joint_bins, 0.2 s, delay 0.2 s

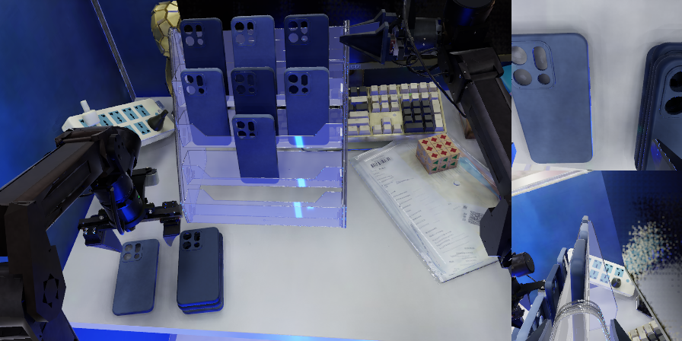R joints 10 167 179 3 -76 31, 578 -32 301, 6 100 5, 95 -5 -30, 41. L joints 4 100 74 -63 0 -4, 315 324 78, 0 0 -100, 14 -99 0, 87. Camera -121 2 766, 65 15 -74, 9 -99 -12

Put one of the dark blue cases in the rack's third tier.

128 128 128 128 128 128 74 116 129 129 128 128 114 255
